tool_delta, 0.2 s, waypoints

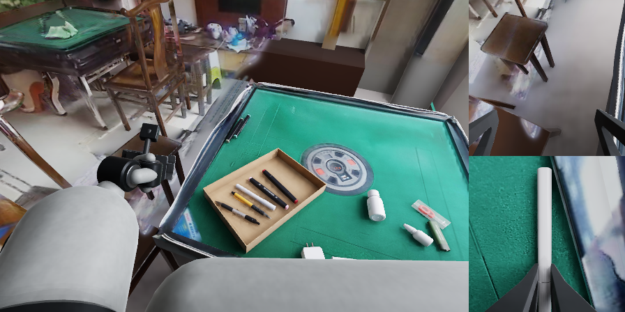R 602 591 167, 20 94 27, 79 1 -61, 10. L -245 501 465, -13 66 74, 98 20 -1, 89. Base. Camera 605, -1 72 70, 100 1 0

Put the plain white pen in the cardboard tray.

R503501496500500499490 L500500500 B500500500
